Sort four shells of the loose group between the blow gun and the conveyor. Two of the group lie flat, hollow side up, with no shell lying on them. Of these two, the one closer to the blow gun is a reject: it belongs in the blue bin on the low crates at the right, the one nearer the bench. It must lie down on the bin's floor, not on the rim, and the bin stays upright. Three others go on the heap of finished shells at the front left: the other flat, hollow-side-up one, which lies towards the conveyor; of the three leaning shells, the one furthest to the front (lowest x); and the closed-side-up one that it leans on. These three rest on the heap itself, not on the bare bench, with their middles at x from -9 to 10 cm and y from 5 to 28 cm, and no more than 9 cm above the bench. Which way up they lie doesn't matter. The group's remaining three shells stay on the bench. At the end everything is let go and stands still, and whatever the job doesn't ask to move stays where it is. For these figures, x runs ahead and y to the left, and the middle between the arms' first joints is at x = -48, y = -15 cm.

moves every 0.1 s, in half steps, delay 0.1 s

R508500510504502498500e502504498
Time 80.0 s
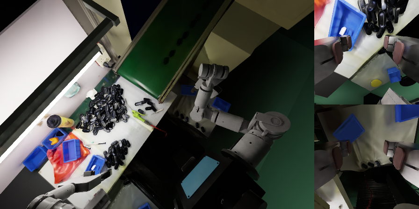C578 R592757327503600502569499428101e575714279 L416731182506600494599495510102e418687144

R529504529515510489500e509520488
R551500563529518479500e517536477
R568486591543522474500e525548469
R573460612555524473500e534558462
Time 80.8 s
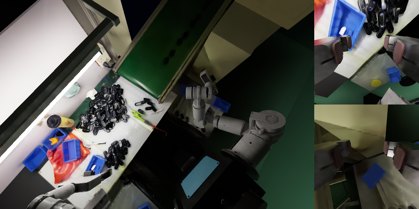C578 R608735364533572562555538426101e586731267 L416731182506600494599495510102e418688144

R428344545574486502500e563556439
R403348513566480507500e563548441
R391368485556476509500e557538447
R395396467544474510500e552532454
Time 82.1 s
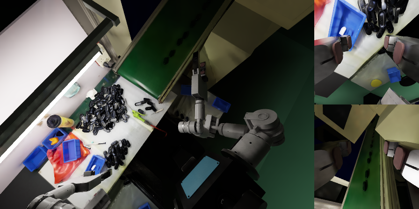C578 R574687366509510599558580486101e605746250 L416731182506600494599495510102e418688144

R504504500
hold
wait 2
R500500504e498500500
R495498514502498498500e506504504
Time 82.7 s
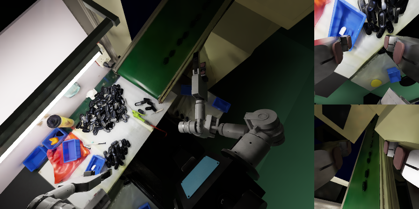C578 R575687366509511599558580486101e606747250 L416731182506600494599495510102e418688144

R491498528506496496500e521510511
R488498543510494494500e535516518
R483498555512492491500e547520524
R481500563512488491500e557522529
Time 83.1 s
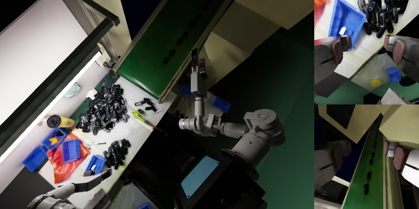C578 R572686373505505600560579493101e611749253 L416731182506600494599495510102e418688144

R479502569514486491500e569524531
R478504573517484489500e581524532
R475508573517480487500e590520534
R475510569517478489500e600516537
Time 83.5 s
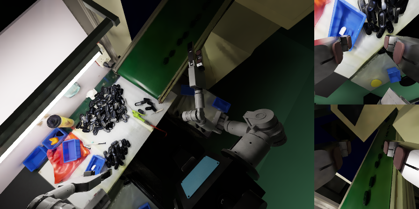C578 R565687389490492599566574512101e629754260 L416731182506600494599495510102e418688144

R475512563517476489500e606510537
R473512553515472487500e612502537
R474512543515470487500e618494538
R477508531515468489500e622486538
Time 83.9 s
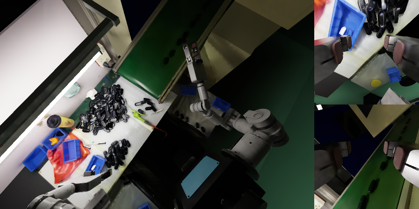C578 R558688400469482593566566535101e651754268 L416731182506600494599495510102e418688144

R475510517511466488500e622476536
R478506501510466490500e617468534
R477502485510462490500e617458532
R477504473507462488500e611450533
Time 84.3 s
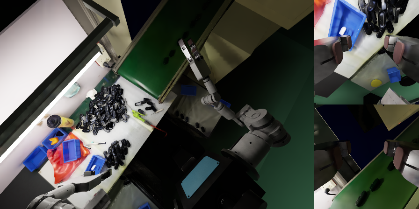C578 R552690400443478579558558557101e676748275 L416731182506600494599495510102e418688144

R478500459505462488500e603444533
R479494447504462490500e595440531
R483494439504464490500e585438528
R485496435502466490500e575438526
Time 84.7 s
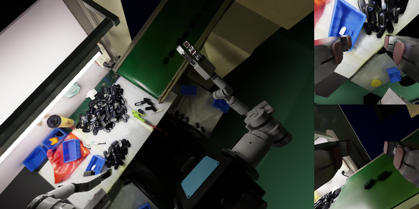C578 R547689391424480562544554571101e693738281 L416731182506600494599495510102e418688144

R487498433502470490500e561442523
R491496437500474492500e549448520
R491496439498474494500e541452520
R494496450500480494500e531460518
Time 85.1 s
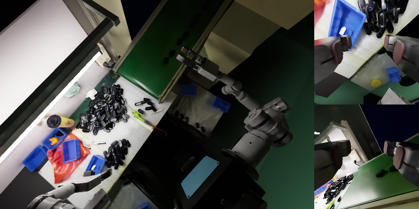C578 R545688375410485541528552581101e706726285 L416731182506600494599495510102e418688144

R496498464500486496500e521472511
R499500478500492498500e512482507
R500500494e506492502
hold
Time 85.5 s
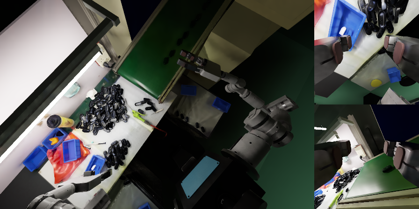C578 R544688371407487535524551583101e710721287 L416731182506600494599495510102e418688144

hold
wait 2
R502500500e506492504
R506500504502498496500e512480509
R512500507502496490500e519466515
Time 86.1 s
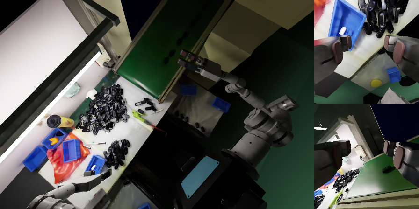C578 R544687370407488534524550583101e712718289 L416731182506600494599495510102e418688144

R519498513505498486500e527450521
R521496513505496484500e533434526
R521498511505492480500e536416534
R520496509507492474500e534400540
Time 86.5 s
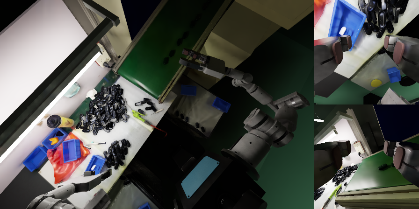C578 R549687373405498530526545585101e717705294 L416731182506600494599495510102e418688144

R516498505507490470500e528386545
R508498500508488466500e520370551
R500500496506488464500e505358556
R491502488504488460500e489350558
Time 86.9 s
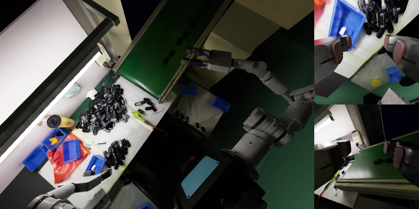C578 R551687373405520523529536589101e720680304 L416731182506600494599495510102e418688144

R479508479502488458500e469346561
R467508472504490456500e447346564
R458512464504490454500e425348562
R448514455504490454500e403352559
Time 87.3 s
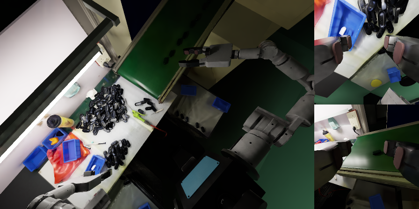C578 R546689369415550518534525591101e710650316 L416731182506600494599495510102e418688144

R439520445502492456500e381364556
R429524433502492458500e364380548
R420528420502494462500e346394541
R414532408502496464500e336414532
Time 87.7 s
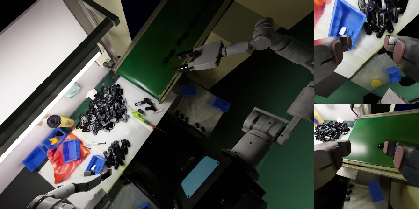C578 R533694358434573517539514591101e684625326 L416731182506600494599495510102e418688144

R415536396502496468500e331434522
R411540384501494472500e327452512
R418542376501496476500e334470500
R424542368501498480500e338484490
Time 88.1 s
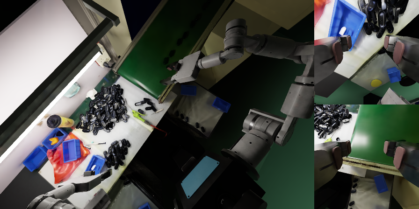C578 R515702338451585519542504591101e650613329 L416731182506600494599495510102e418688144

R429544360499496482500e347496483
R438544363497496486500e359506477
R450542367497498488500e377514472
R462538376496498490500e391518471
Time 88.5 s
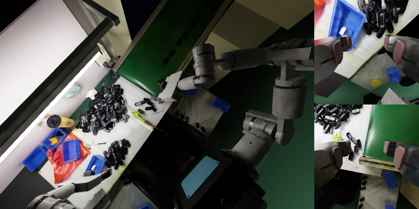C578 R502709313460590519544500590101e622613325 L416731182506600494599495510102e418688144

R471532389496496492500e411518472
R482528407496496494500e431516475
R489522427496498496500e451512480
R496514454e471508487
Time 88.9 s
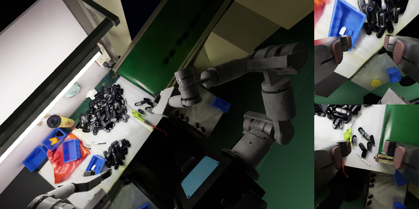C578 R498714297463591518544500590101e607615321 L416731182506600494599495510102e418688144

R501508474e486504493
R503506486
R503504488
R503504488
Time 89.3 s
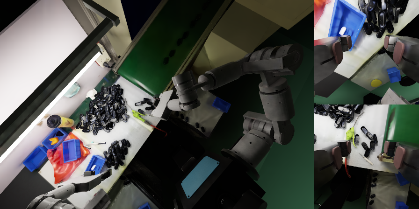C578 R497715294464592518544500590101e605616320 L416731182506600494599495510102e418688144

R504504490
R504504490
R502504492
R502502496
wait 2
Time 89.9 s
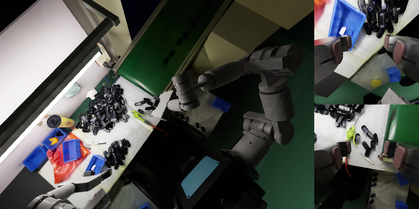C578 R497715293464592517544500590101e604617320 L416731182506600494599495510102e418688144

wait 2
R494538498494508498500e486518505
R488620493480528495500e465562516
R493680486470542495500e455594526
R503656484476534493500e467582520
R506574490490514496500e484538507
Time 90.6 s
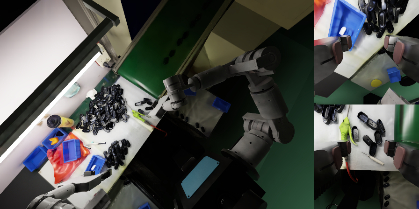C578 R496744291471595509564512576101e598628323 L416731182506600494599495510102e418688144

R504516496
hold
hold
hold
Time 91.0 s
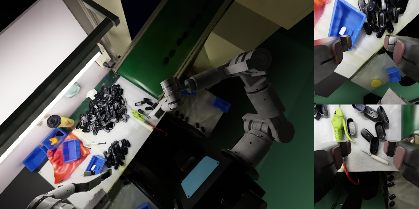C578 R496746290471595509564512575101e597632324 L416731182506600494599495510102e418688144

R502506504500502500460
R504510506500502498460
R506512508502502498495
R508510510502502500484
R506508508
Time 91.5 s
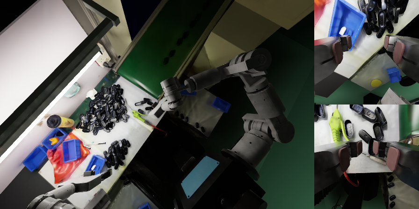C578 R496747292471595510566512574045e597632324 L416731182506600494599495510102e418688144

R506506508500502500500
R506506510
R506506510
R506506508500502498500
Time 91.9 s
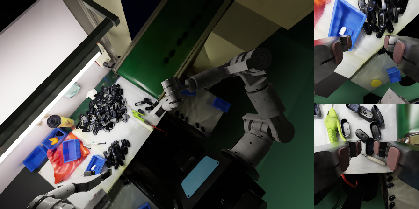C578 R498749294472595511567512574048e597633325 L416731182506600494599495510102e418688144

R504508504
R500508500
R502508500
R502508500
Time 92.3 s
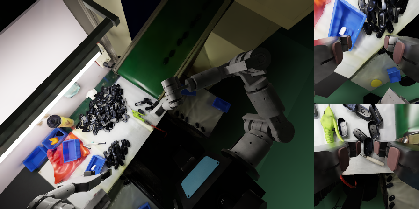C578 R498750295473596511567511573047e598633325 L416731182506600494599495510102e418688144

R500508500
R500508500
R500506500
R500506500
